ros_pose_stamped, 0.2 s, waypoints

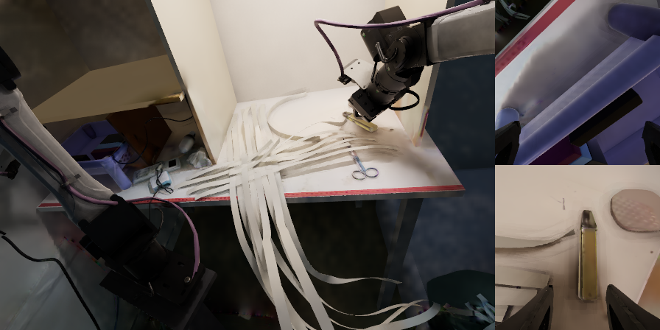R 498 63 71, 51 36 -78, 77 -59 24, 40. L 114 742 124, 26 21 -94, 33 90 29, 90. Camera -88 1 422, 61 47 -63, 44 -87 -23
right_pose: {position: {x: 0.4981, y: 0.0632, z: 0.0711}, orientation: {x: -0.830, y: -0.449, z: -0.329, w: 0.037}}
right_gripper: {position: 0.0399}
left_pose: {position: {x: 0.1138, y: 0.7425, z: 0.1244}, orientation: {x: 0.183, y: 0.968, z: 0.128, w: 0.113}}
left_gripper: {position: 0.0896}

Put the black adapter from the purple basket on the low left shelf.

right_pose: {position: {x: 0.4982, y: 0.0631, z: 0.0711}, orientation: {x: -0.829, y: -0.449, z: -0.330, w: 0.036}}
right_gripper: {position: 0.0398}
left_pose: {position: {x: 0.1232, y: 0.7458, z: 0.1385}, orientation: {x: -0.012, y: 0.983, z: 0.121, w: 0.137}}
